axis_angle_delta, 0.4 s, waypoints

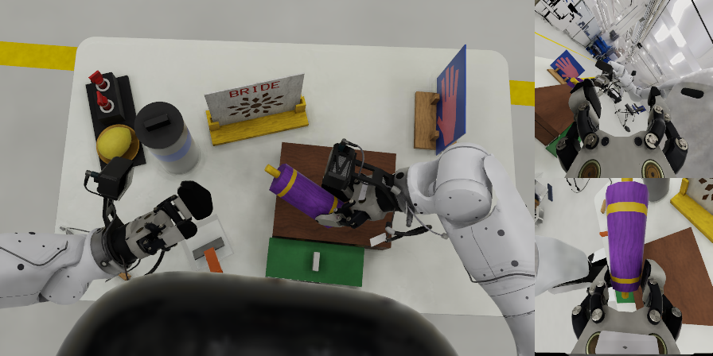R 313 -100 204, -12 77 -63, 88 -21 -42, 56. L 269 100 347, 40 -84 37, -62 5 78, 84. Camera 170 -9 1092, 20 2 -98, 8 -100 0

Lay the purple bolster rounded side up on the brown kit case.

right position: 3.1 -5.2 -4.6; rotation: -0.80 -0.53 0.30 26.4; gripper: 1.5
left position: 0.0 0.0 0.0; rotation: 0.01 0.39 -0.92 0.1; gripper: 8.5
